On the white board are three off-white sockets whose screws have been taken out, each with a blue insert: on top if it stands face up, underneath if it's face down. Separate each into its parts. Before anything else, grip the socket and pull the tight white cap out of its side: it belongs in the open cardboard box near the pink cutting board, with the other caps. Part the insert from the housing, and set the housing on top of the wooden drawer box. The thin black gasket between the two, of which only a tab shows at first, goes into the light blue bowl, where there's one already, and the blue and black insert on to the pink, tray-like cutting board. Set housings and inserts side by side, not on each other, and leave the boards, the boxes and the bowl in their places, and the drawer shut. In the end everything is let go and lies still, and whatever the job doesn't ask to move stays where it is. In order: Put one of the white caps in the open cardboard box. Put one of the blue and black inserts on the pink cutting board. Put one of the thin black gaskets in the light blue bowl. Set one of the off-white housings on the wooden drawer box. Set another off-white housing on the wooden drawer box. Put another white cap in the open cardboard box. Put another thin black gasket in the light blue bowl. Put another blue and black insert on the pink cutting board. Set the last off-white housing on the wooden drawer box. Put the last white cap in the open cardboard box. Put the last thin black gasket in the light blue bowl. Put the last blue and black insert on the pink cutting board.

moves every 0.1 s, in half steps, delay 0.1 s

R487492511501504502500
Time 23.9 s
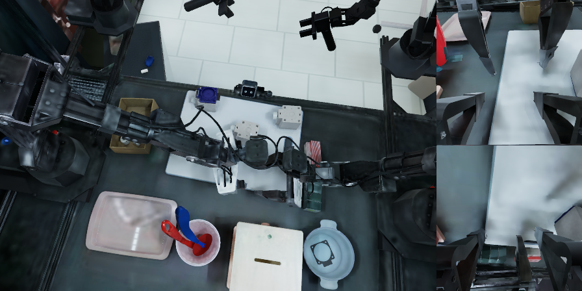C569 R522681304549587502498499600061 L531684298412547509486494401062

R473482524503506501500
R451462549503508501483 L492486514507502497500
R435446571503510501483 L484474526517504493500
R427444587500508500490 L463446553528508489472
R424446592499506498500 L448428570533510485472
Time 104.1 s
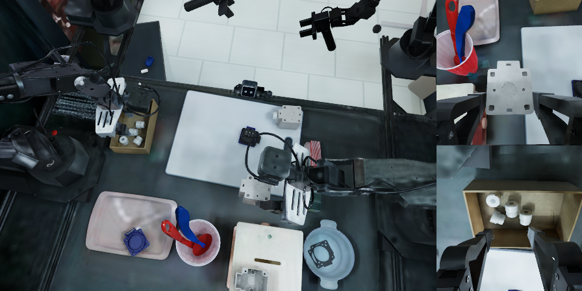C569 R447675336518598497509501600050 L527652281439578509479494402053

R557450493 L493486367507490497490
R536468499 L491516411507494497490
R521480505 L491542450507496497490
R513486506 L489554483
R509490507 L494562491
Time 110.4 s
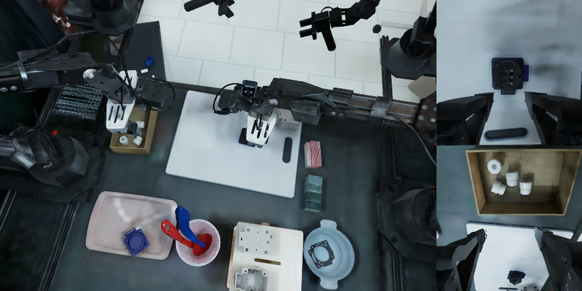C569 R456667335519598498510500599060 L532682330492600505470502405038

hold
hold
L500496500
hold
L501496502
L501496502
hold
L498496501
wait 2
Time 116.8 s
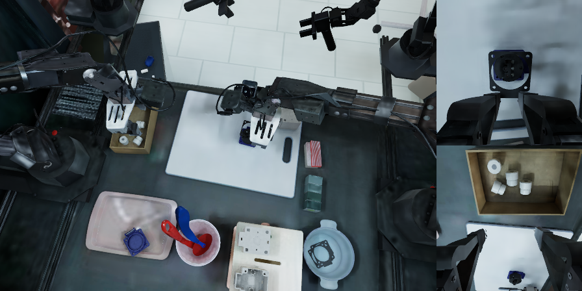C569 R456667335519598498510500599060 L535680328494600504470502405020

R595504497500506500500 L559452470501504502490
R630502496500508496500 L598454449500508500490
R651500496501504491500 L613464421498504501490
R660500497504500488500 L616478403497498499490
R662500496502496484500 L606494383497488499490
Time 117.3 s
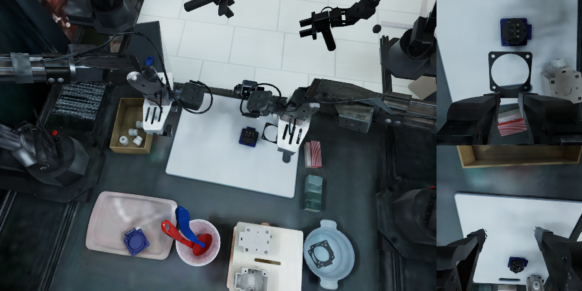C569 R480668334520598497513501599060 L550668319492599505467502406020

R664500496503496481500 L594504366499480498490
R662504496501494480500 L584516357499470498490
R664506496500492478500 L578520355500464500490
R647520498500490483500 L573530353497454499490
R632530497499490486500 L567538353499448496490
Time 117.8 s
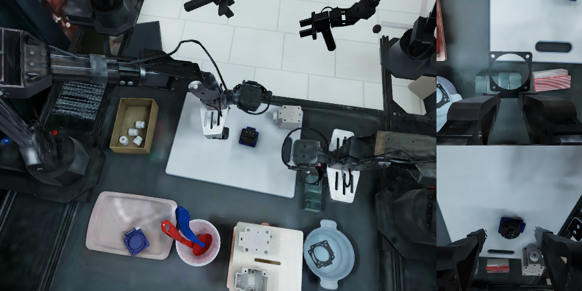C569 R514672333531595498508499600060 L568666291487599505485503401020

R585536497500494489500 L555550350498440490490
R545540500502496493500 L542556350498434484490
R519520503 L523564366501440476490
R510500503 L506572384504450471490
R507488502 L497576426504470477490
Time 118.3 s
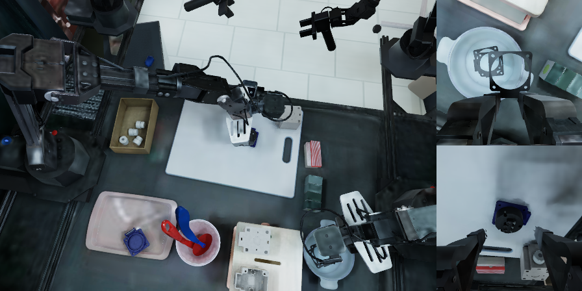C569 R527681333534594499504499600060 L576674259491600499528501404020

R507484502 L494574462503484486490
R505486502 L495570487503496490490
R507484502 L498568494502500493490
R505486502 L507550497502498493490
R504488500 L513532501503498492490
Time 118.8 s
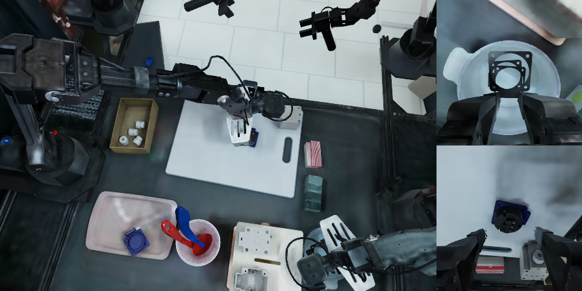C569 R527681333535594500503499600060 L572685252497600499537501407020

R503490501 L518522502503498490490
R502490499 L518520502503498490490
R502492499 L518518502503498492490
R500494500 L518518502502498493490
L515514500502498495490
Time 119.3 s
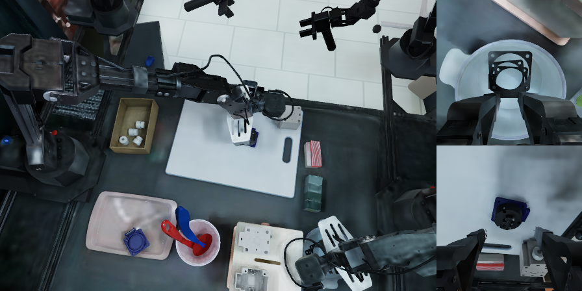C569 R528680333536593500503499600060 L573687252498600500537500407020

L509508501
L504506500
L502502499
hold
hold
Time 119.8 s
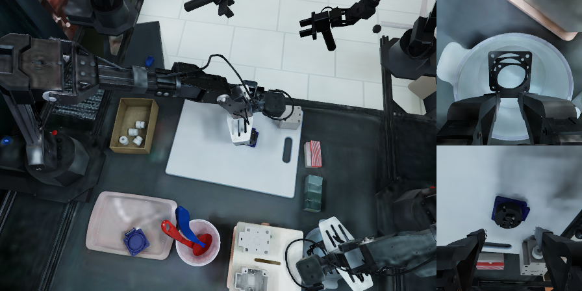C569 R528679333536593500503499600060 L574689252500600500538500407020

hold
R499520498499500503500 L501500502500500500514
R501536497498500505500 L500500500500500500510
R499554498497500508500 L498500501500500500507
R498564501497500510500
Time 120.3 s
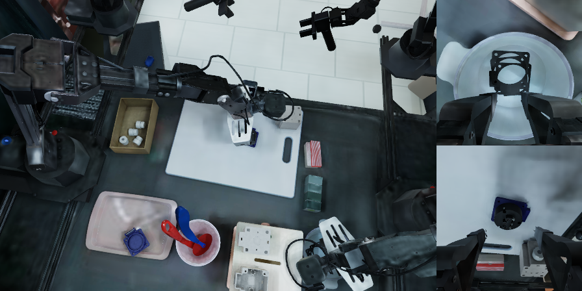C569 R528681333535594500503499600061 L574689252500600500538500407029

R497548499498500507500 L493478498
R499530498 L488458496
R499520498 L477434502495502504500
R499516498 L469420508490504508500
R498516501 L467422552478516521532
